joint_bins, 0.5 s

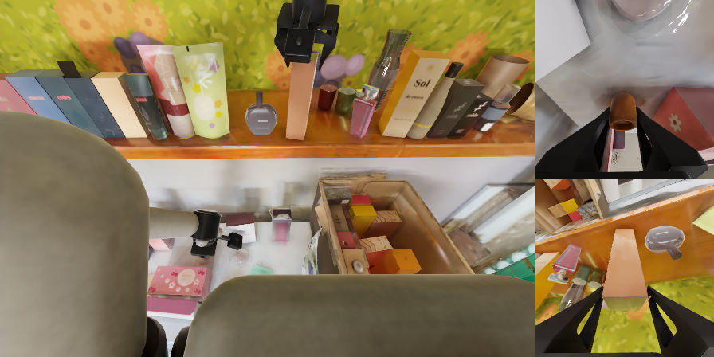R joints -109 26 -74 -71 -2 -36 -79, 542 -20 531, 33 -9 -94, 25 97 0, 65. L joints -45 52 -89 -103 -11 55 -38, 351 265 29, 1 26 -97, -100 0 -1, 36. Torso joints 705. Base. Camera 63 60 671, 69 0 -72, 0 -100 0

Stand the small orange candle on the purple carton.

128 128 128 128 128 128 128 184 98 147 117 92 132 134 115 86 128 128 128 128
